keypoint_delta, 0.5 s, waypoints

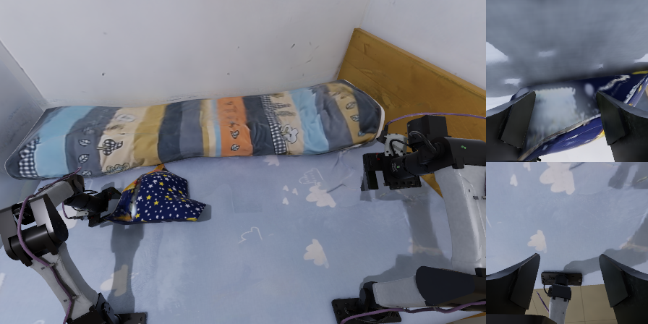R 412 514 377, -5 87 49, 100 2 6, 87. L -521 789 463, 32 91 25, -25 -17 95, 87. Camera 812, 0 73 68, 100 0 0

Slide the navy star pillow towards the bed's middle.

L503494499500493508500501509
